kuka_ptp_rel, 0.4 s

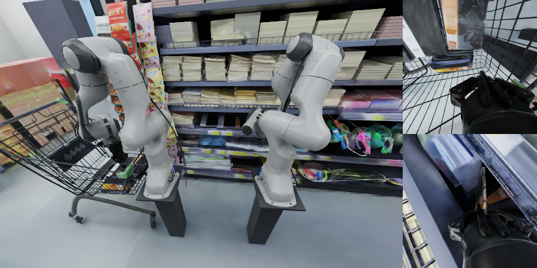R joints 138 -31 -133 -155 -147 95 98, 523 -349 81, 85 -47 -25, 6 54 -84, 9. L joints 65 10 7 -157 25 146 -122, 57 594 -1, -33 -22 -92, -14 -95 28, 1. Camera -526 -7 689, 80 11 -58, 10 -99 -6

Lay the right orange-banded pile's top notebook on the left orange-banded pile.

R: PTP_REL {A1 6.89, A2 -4.81, A3 2.03, A4 4.30, A5 6.92, A6 -5.86, A7 -4.09}
R: GRIP(0.0)
L: GRIP(1.2)
